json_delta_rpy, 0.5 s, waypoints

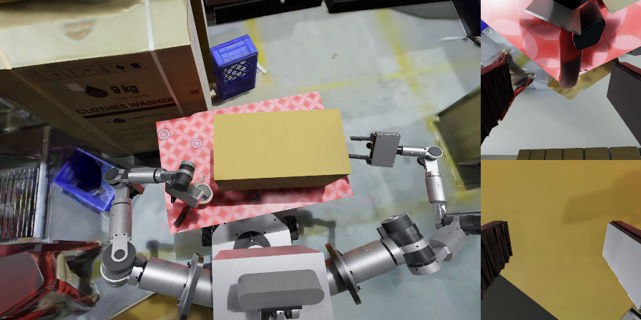R 399 -444 196, 23 94 -26, -77 1 -64, 71. L 212 314 130, -31 29 -90, -53 -84 -9, 72. Camera 103 65 1116, 28 -2 -96, -7 -100 0

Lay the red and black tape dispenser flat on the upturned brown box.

{"right": {"position": {"x": 0.2, "y": 0.0, "z": -0.1}, "grip": 1.00}, "left": {"position": {"x": -16.3, "y": -3.2, "z": -9.9}, "rotation": {"roll": -2.6, "pitch": -0.2, "yaw": 0.2}}}
